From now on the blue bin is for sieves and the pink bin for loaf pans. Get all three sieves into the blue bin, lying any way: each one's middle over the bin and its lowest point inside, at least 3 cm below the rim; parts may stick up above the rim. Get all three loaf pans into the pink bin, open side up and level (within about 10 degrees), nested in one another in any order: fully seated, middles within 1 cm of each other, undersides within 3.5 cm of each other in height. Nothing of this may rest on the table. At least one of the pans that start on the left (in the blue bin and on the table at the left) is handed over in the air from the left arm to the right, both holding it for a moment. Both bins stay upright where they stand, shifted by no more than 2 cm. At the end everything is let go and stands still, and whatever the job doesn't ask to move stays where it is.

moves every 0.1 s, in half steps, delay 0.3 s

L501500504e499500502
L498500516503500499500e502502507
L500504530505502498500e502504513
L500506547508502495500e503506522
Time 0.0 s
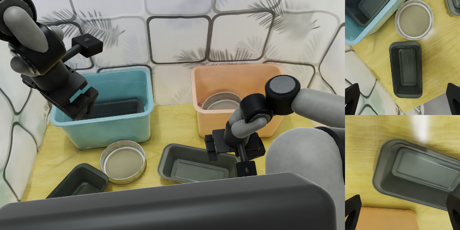C550 R533656340500600500400500490089e598579291 L444601343498596527581517444089e408536266

L505506562511504493500e504508529
L506506572511506493500e506510536
L507508581512510491500e507512541
L509512586512512491500e508514543
L510514591511514493500e508518548
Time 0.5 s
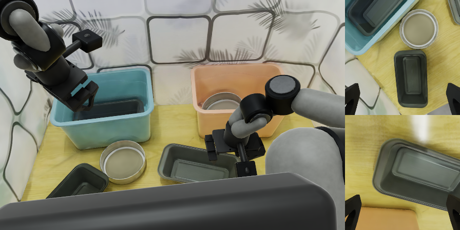C550 R533656340500600500400500490089e598579291 L443603352501595531580518443089e409537270

L512516591511518493500e509520550
L514518590510522495500e511524551
L512524585508524496500e513526552
L515526582505526498500e515530552
L514532573502528501500e517532553
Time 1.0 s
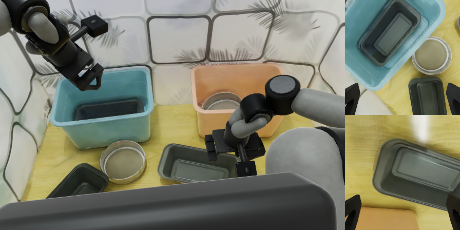C550 R533656340500600500400500490089e598579291 L443607373510592538574519435089e411542281

L515538565499530504500e518534551
L513544553495530507500e518536549
L509548546493530508500e520536545
L506550536488530509500e520536544
L501552526485530512500e522538540
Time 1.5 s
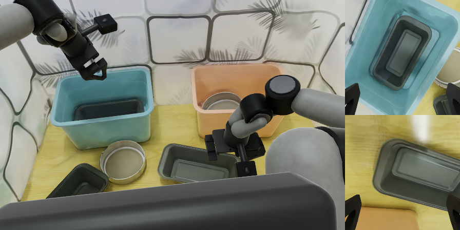C550 R533656340500600500400500490089e598579291 L444615390516592536556522420089e414549292

L498554516483526513500e522536538
L497554508482524515500e522534533
L495552502482522515500e521532529
L494546498481520512500e520530526
L491540497481516512500e518526521
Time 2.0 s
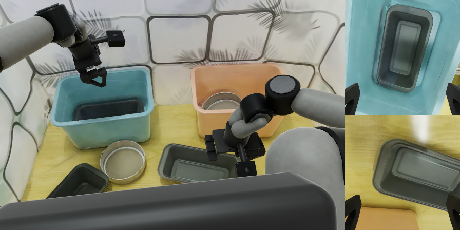C550 R533656340500600500400500490089e598579291 L442628397512597520533515407089e419557302

L489534494485514512500e515522518
L494526494488512509500e512518513
L495518496489508507500e511514510
L498512499494504504500e508510507
L506504502e505504504
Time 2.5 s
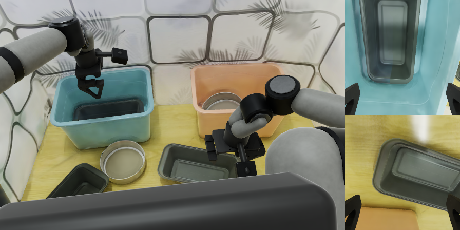C550 R533656340500600500400500490089e598579291 L438638395503600505519504402089e422564307

L506500502
L505498504
L505498504
L505498504
L505498504
L505498504
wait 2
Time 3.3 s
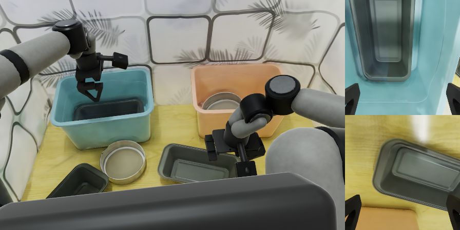C550 R533656340500600500400500490089e598579291 L437641394499600500516500401089e423565308

hold
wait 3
L501530498498500499488
L499558496496502499488
L501562492496502499493
L502564490496500499487
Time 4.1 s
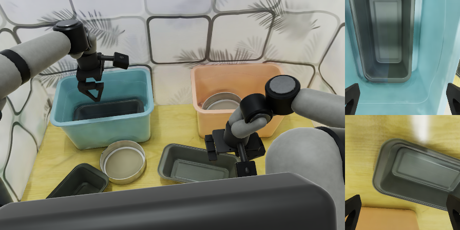C550 R533656340500600500400500490089e598579291 L438641395499600500515500401086e424566309

L500568494497500501487
L501558496497500501492
L505566491496500499487
L504568495498502499487
L501556496498500499493
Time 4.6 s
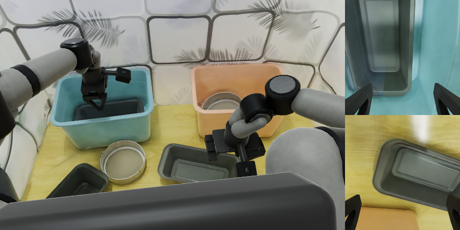C550 R533656340500600500400500490089e598579291 L437656393500600497515497401063e425573311

L503562491
L504566495498500499500
L503556497
L505554491496502499500
L506548496
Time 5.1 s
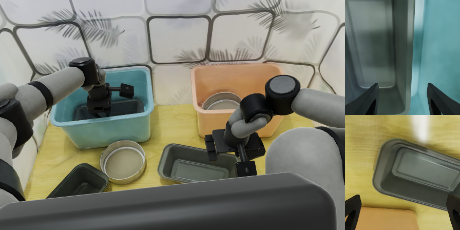C550 R533656340500600500400500490089e598579291 L437670392500600495515495401049e428581313

L504542501503500499500
L504536506506500500500
L502530507508500501500
L501528509508500501500
L501518504504500499460
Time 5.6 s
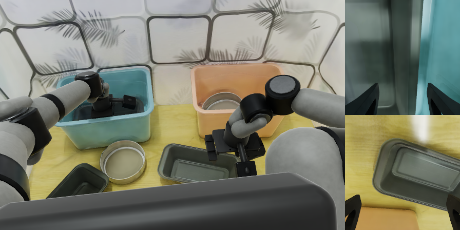C550 R533656340500600500400500490089e598579291 L437682392500600495514495401049e432588314

L503508499503500499460
L502500501502500501464
L502500501500500500484
L500506494498500499486
L500506494498500499486
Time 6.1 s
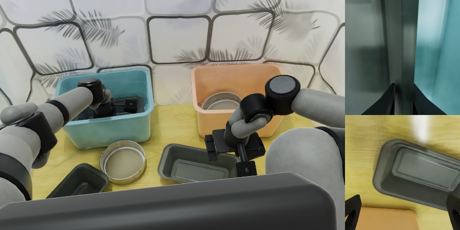C550 R533656340500600500400500490089e598579291 L438686393500600500514500401015e433591315

L498506495498500499486
L499500496
L499494496
L499478496
L499466496
L498446495497498501488
L495434492497498501490
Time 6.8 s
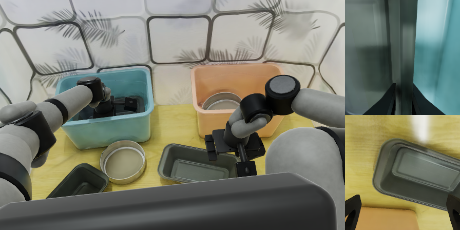C550 R533656340500600500400500490089e598579291 L438684394500600501513501401014e432590314

L493410495499500502492
L488384504501500503492
L495376490509502503492
L505386468518506502492
L506398453518508502492
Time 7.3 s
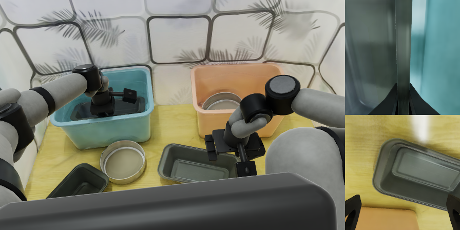C550 R533656340500600500400500490089e598579291 L439670392501600498513498401009e426581311

L496398452518506504492
L498392459520506503492
L505390457522508504492
L506394455520508503492
L506396453518508502492
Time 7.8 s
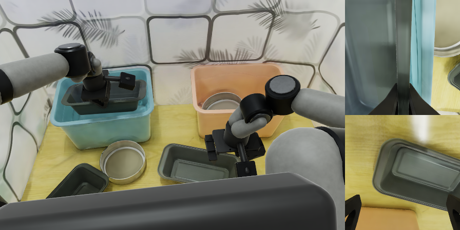C550 R533656340500600500400500490089e598579291 L443644382501600510506510401009e414562299

L498434476514502503492
L492474493506498502492
L490500498
L494502498
L496502499
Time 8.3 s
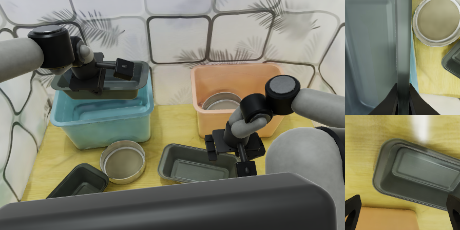C550 R533656340500600500400500490089e598579291 L447623373501597523498523403009e409549285

L496500501
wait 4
L500500500502502501492e501498498
L504502501505510504492e501496496
L511504504508522507492e502494494
L519506505513534511492e503490492
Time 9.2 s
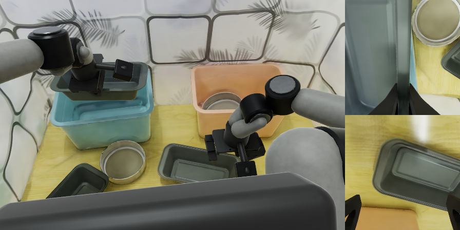C550 R533656340500600500400500490089e598579291 L446624373500597523499523403009e409549285

L525508501515544512492e506486489
L534514489513552511492e507484488
L540520478510558512492e507484486
L541526464509562512492e507484486
L541534445503566510492e508482484
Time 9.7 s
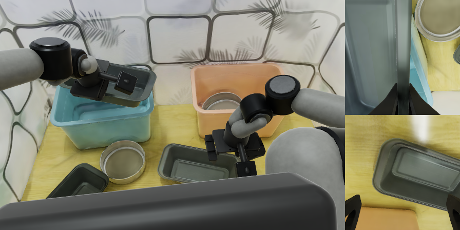C550 R533656340500600500400500490089e598579291 L448627373500595530473529408009e410547284

L537538426497566509492e509482482
L529540415493564508492e509482482
L520540403488560504492e509482482
L510540397483556505492e507484481
L501534398482550504492e506486483
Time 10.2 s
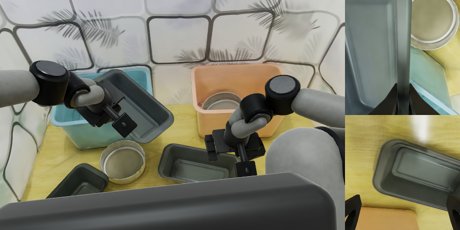C550 R533656340500600500400500490089e598579291 L455635362507595530431526433009e411543280

L497526403482542502492e505488485
L493522414482532502492e505490487
L496514435485524501492e505492491
L500506460492516499492e504496495
L502502482496508499492e501498498
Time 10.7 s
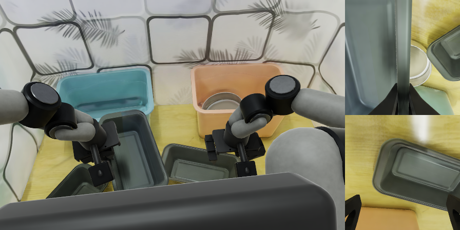C550 R533656340500600500400500490089e598579291 L455646335513599509406515470009e413539276

L507500492
L506500494
L506502494
L505502493
L505502493
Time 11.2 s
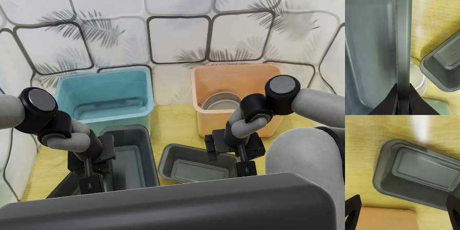C550 R533656340500600500400500490089e598579291 L454647328513599504404513477009e413538275

L506502494
L506500496
L503500497
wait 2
R497500501499502502500e500500500
R491498501498506506500e499500502
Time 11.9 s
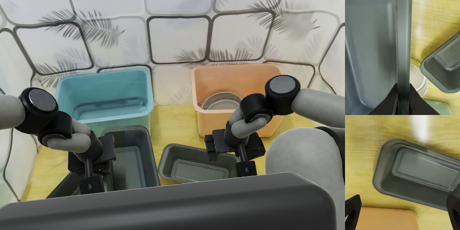C550 R533656340500600500400500490089e598579291 L454647328513599503403513477009e413538275

R480496501493510512500e499500504
R466492505489518519500e495502507
R456486510487524525500e495502509
R443480516487528531500e494502511
R441476523485532535500e491500512
R437470533483538536500e491500514
R436462543481542540500e490500516
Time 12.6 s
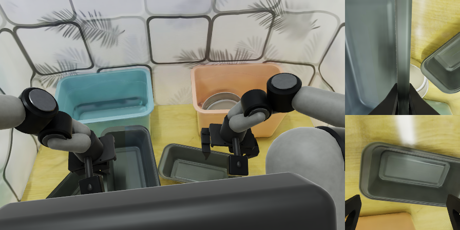C550 R527654341486599493401486505089e597579292 L454647328513599503403513478009e413538275

R437456556481546542500e488500517
R443454569481552542500e487500519
R448450583481556542500e487498519
R460450594479558539500e484496520
R474452606479562539500e484494522
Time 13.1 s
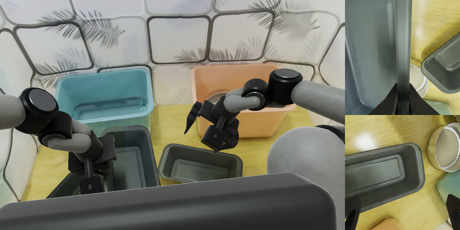C550 R513647350453588489417461539089e595579295 L454647328513599503403513478009e413538275

R489456613480566537500e482492521
R505466617478568532500e481492523
R519476618477570528500e479490522
R533484614477570523500e478490524
R547496606476568519500e477488523
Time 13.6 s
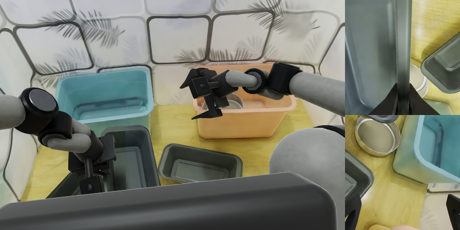C550 R506634377423563513474451584089e591578300 L454647328513599503403513478009e413538275

R558504600477568517500e477486523
R565514585474568512500e475486523
R570518570474564508500e475484521
R571520556475560504500e475482521
R574524544474558501500e474482518
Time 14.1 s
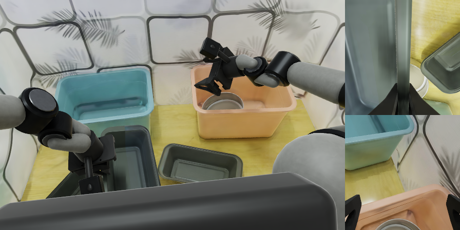C550 R518633404431555548539472588089e586575306 L454647328513599503403513478009e413538275

R571526528473554499500e474482518
R565522515473550499500e475482516
R560518505474546497500e476482515
R554516498476540496500e476482513
R546512491477534494500e479482511
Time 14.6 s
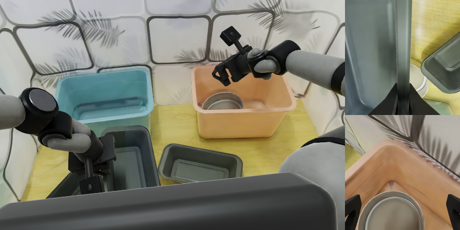C550 R536639415457565562577491563089e581571310 L454647328513599503403513478009e413538275

R539508486479530494500e480484510
R533504484481526495500e482486508
R527502484482522496500e485486507
R521502484484518496500e485488505
R514500486489514496500e488490504
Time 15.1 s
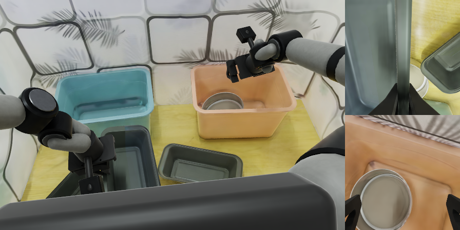C550 R550643415480579558594500533089e576567313 L454647328513599503403513478009e413538275

R510500489491510497500e492494504
R505500491494506498500e495496502
R503500497e497498501
hold
hold
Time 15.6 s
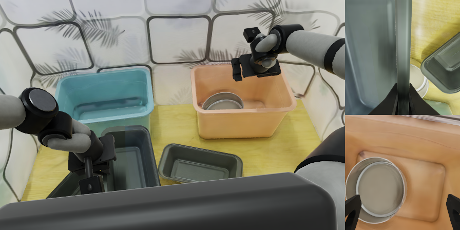C550 R555643411490586550598501518089e573565314 L454647328513599503403513478009e413538275

hold
hold
R500530506499496497482
R497560514499494497482
R491556507499494502490
R485558507499492504483
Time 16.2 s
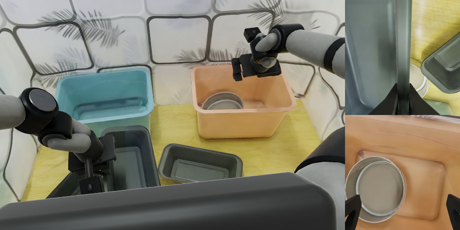C550 R556643411491586550598500517085e572565314 L454647328513599503403513478009e413538275

R489556519501492503483
R490544516501494504490
R484554509499492504483
R487560519501492503483
R488546515503494503490
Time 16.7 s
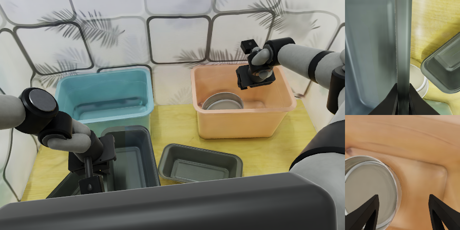C550 R556657414491587549598498522051e568572319 L454647328513599503403513478009e413538275

R483546500
R489544502
R492540504
R490540498
R491530501
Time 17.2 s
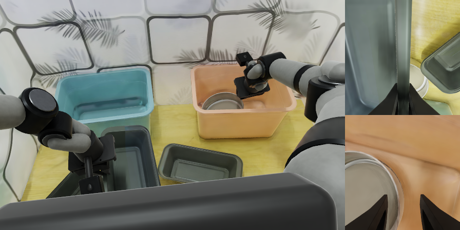C550 R555668416489587548597498526033e563579322 L454647328513599503403513478009e413538275

R492522504
R490514503501500504466
R492506504501500504466e489502502
R492500504501500504480
R493496502501498503495
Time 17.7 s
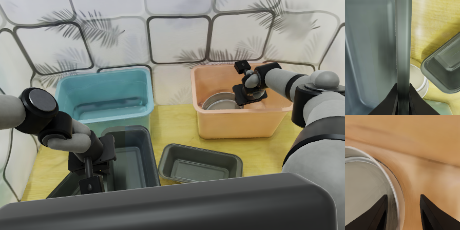C550 R555677416489587548597498526027e560585323 L454647328513599503403513478009e413538275

R492494504501498503495
R494496504501498503495
R498492506
R501488504
R498474506
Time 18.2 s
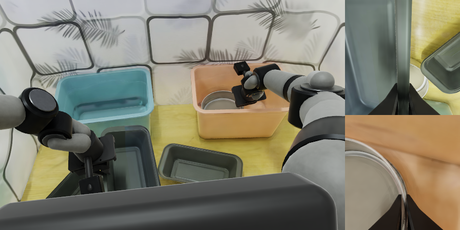C550 R554678416488587548597500526004e559585323 L454647328513599503403513478009e413538275

R501466504
R503448503
R509438499
R513416498
R513400498
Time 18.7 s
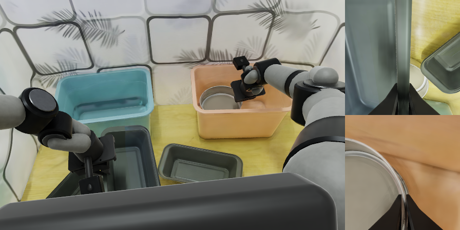C550 R553673417485586549596501527004e559583323 L454647328513599503403513478009e413538275

R513394498
R512396496
R499416480498490495495
R484434467496480494496
R468448454495472496496
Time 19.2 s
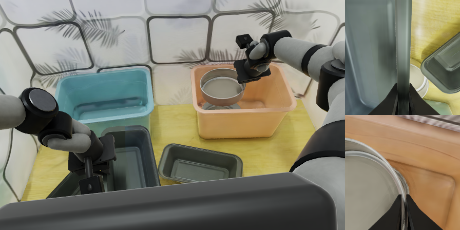C550 R552650417485586549596502527004e565569320 L454647328513599503403513478009e413538275

R463454450495468496495
R461456448495466496496
R463456448496468494496
R462456446494468494496
R461456448493466495496
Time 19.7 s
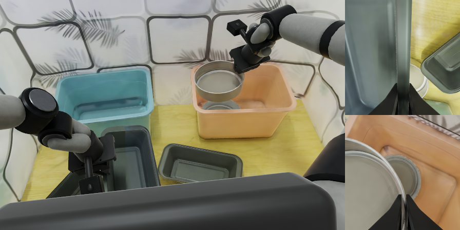C550 R543635409477587543588500548004e569557313 L454647328513599503403513478009e413538275

R461454450495466496495
R463456448495468496496
R483476466497482497496
R502492488
R512506496
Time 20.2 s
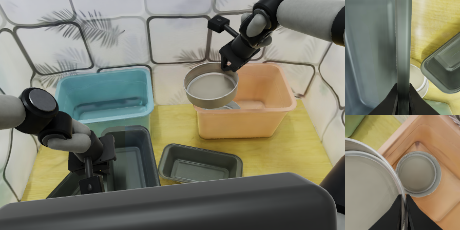C550 R531624396468590531569500572004e571548307 L454647328513599503403513478009e413538275

R512508496
R510506497
R510506497
R508506496
R507504498
R504502499
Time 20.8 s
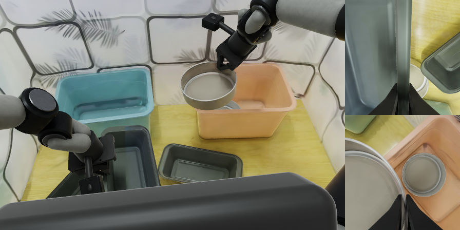C550 R529621394467590529565500576004e571545305 L454647328513599503403513478009e413538275

hold
hold
R493504502501498498496e495504507
R467512509499494496496e486514521
R430524517503488491496e474530544
R380532527508480490496e457548561
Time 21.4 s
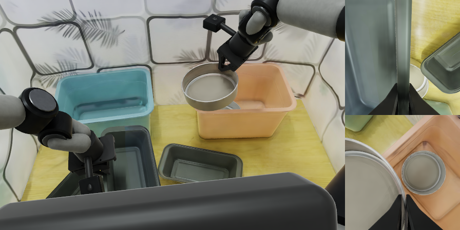C550 R530622393468590528565500576004e570546306 L454647328513599503403513478009e413538275

R348538526510476491496e444564571
R326542522510478495496e432582575
R312536519513482498496e422598569
R308526513515488505496e412608560
R313514507515494512496e406614547
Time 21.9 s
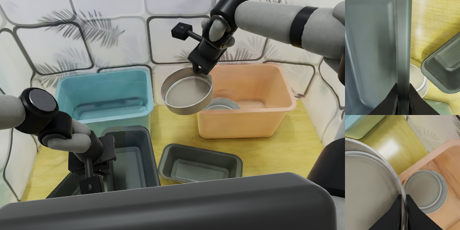C550 R509629399473592529556490583004e562557317 L454647328513599503403513478009e413538275

R333502503513504517496e404616531
R361496503508514520496e403612516
R395496502501522520496e402604501
R425502501493528519496e406590489
R452512497488532517496e415576482
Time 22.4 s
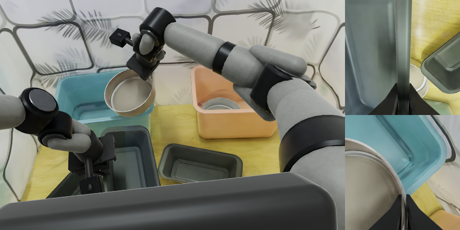C550 R468632404467585541554482582004e541582329 L454647328513599503403513478009e413538275

R473520492484530514496e427560478
R487524489483526511496e442546479
R495520490487520508496e457532482
R496512494492512505496e474518489
R494502498497504503496e487506495
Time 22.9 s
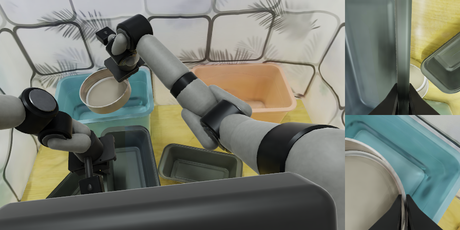C550 R457634405468584544573493568004e523601327 L454647328513599503403513478009e413538275

R497494501
R497492501
R496492501
R495490502
R495490502
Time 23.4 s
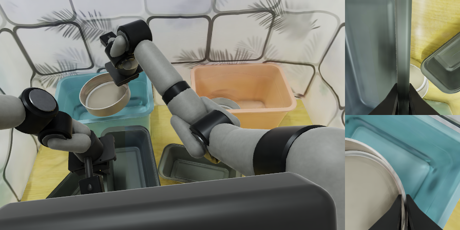C550 R457638403470586541580499561004e517605324 L454647328513599503403513478009e413538275

R496494501
R496496501
R497496501
hold
hold
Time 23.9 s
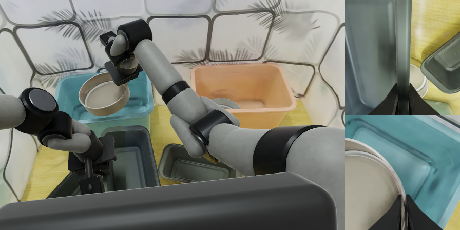C550 R457637403469586541580500560004e517605324 L454647328513599503403513478009e413538275

hold
R486498516509506503496
R473498533519512507496
R465500538523516506496
R467506537521516506496
R481534523514508503496e475522480
R495560509506502500496e490534481
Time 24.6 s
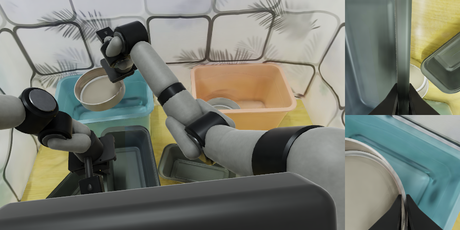C550 R453636408468581549582498557004e514606323 L454647328513599503403513478009e413538275

R499578497499498502496
R500574500496496501496
R501572503494494500496
R502566507493494502496
R505562510493496502496
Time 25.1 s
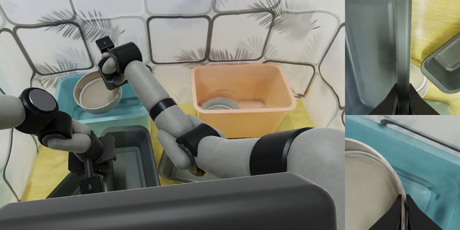C550 R449644412469576557585495552004e510610320 L454647328513599503403513478009e413538275

R506566513496498499496
R500564511499498496496
R492550505
R488530504
R488520504506498500496
